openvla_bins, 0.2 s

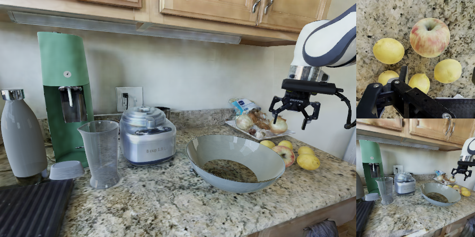R 410 30 654, -7 94 32, -88 -21 43, 88. Camera 370, 5 -95 -32

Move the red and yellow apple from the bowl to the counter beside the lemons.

128 128 128 128 128 128 255
